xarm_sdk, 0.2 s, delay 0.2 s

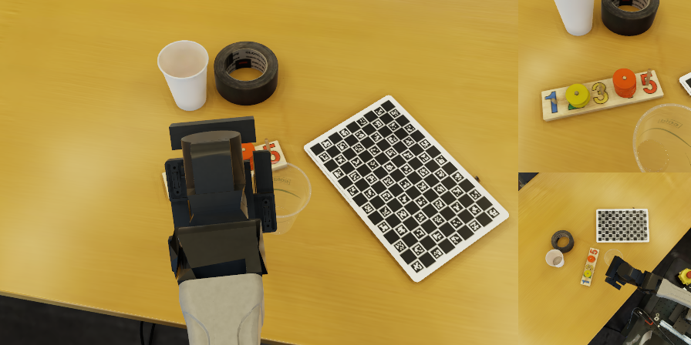R 435 71 142, 70 10 -71, 16 -99 2, 74. Camera 142 6 755, 50 4 -86, 6 -100 -1
arm.set_servo_cartesian([435.4, 71.3, 142.2, 178.7, -45.1, 10.1])
arm.set_gripper_position(850)

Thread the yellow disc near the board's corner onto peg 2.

arm.set_servo_cartesian([432.0, 69.0, 163.2, 180.2, -47.9, 9.8])
arm.set_gripper_position(847)
